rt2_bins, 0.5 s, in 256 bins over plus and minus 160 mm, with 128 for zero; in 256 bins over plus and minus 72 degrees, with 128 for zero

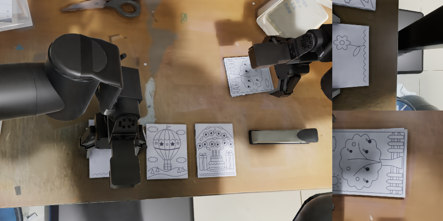R 371 -264 10, 0 0 -100, 99 13 0, 105. L 182 121 1, -37 0 -93, -1 100 0, 92. Camera 147 200 706, 17 -27 -95, -4 -96 27

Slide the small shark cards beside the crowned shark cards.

0 128 128 128 128 128 128 0 127 126 131 128 129 126 0
